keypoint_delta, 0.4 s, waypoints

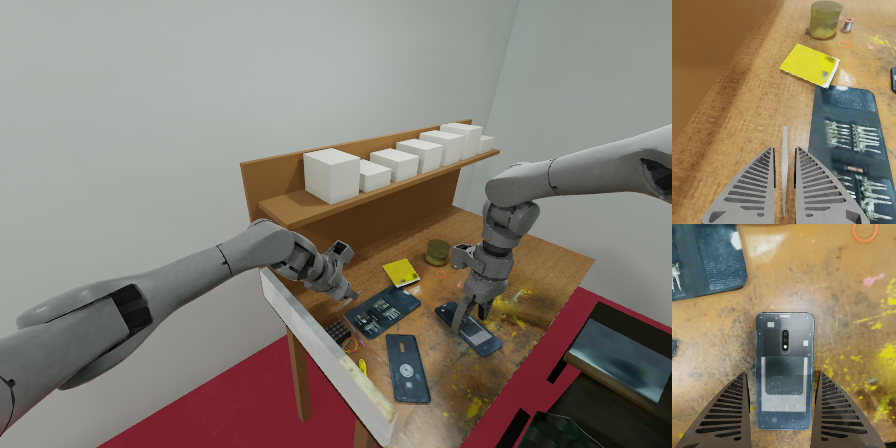R 359 593 499, 0 100 -1, 89 0 46, 92. L 46 591 601, 39 79 47, 75 2 -66, 26. Base. Camera 618, 0 50 87, 100 0 0

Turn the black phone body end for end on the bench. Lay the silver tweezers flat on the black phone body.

R500503504494500498502501502 L501503502503500497496499503 B500500500
